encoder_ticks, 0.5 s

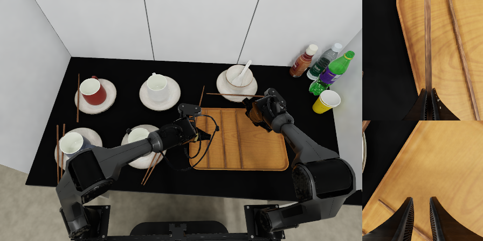R joints 13 97 -61 -17 44 75, 361 -297 68, 31 -16 -94, -79 -59 -16, 16. L joints -59 114 -88 16 53 -53, 291 -56 61, 30 -17 -94, -23 -97 10, 5. Camera -25 -16 832, 44 0 -90, 0 -100 0
2191,3153,1357,1857,2550,2903,16,1375,3347,1047,2225,2649,1443,5

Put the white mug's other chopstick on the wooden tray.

2143,3295,1132,1842,2649,3122,16,1249,3415,961,2256,2692,1216,0
